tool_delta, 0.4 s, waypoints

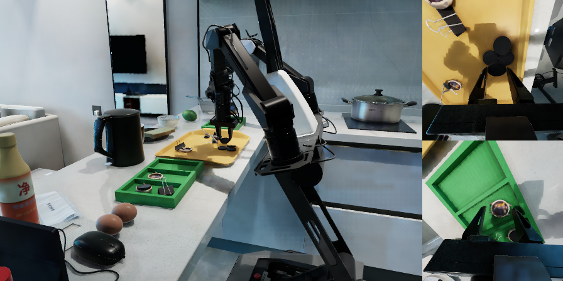R 47 335 1598, -23 93 -27, -59 9 80, 53. L 54 335 1175, 6 98 18, 90 3 -43, 37. Camera 389, 0 28 96, 100 0 0

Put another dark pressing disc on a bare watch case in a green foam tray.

R574369534504490490499 L356472452498484484490
